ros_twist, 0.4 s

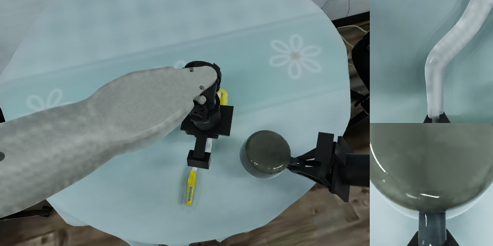R 400 -145 88, 24 64 -73, 94 -35 0, 16. L 490 27 49, -1 -17 -98, 20 96 -17, 5. Camera 285 83 588, 39 1 -92, 0 -100 -1

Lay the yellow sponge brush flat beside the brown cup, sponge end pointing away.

right_twist: {linear: {x: 0.000, y: -0.002, z: -0.002}, angular: {x: 0.00, y: 0.00, z: 0.00}}
right_gripper: {position: 0.000}
left_twist: {linear: {x: -0.002, y: 0.001, z: -0.002}, angular: {x: 0.01, y: 0.00, z: -0.01}}
left_gripper: {position: 0.000}
